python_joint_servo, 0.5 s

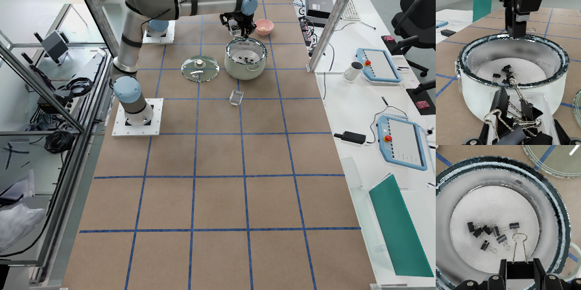R joints 115 -60 69 -99 -91 168, 582 45 203, 0 0 -100, -61 79 0, 31. L joints -67 -102 -127 -51 28 102, 532 195 148, 27 -85 -46, -95 -30 0, 64. Camera 429 -1113 1015, 0 48 -88, 100 0 0
right.servo_j([2.011, -1.043, 1.202, -1.736, -1.584, 2.928])
right.gripper.move(0.031)
left.servo_j([-1.169, -1.779, -2.224, -0.888, 0.490, 1.777])
left.gripper.move(0.064)

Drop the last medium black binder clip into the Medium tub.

right.servo_j([2.017, -1.041, 1.183, -1.721, -1.584, 2.911])
right.gripper.move(0.000)
left.gripper.move(0.024)
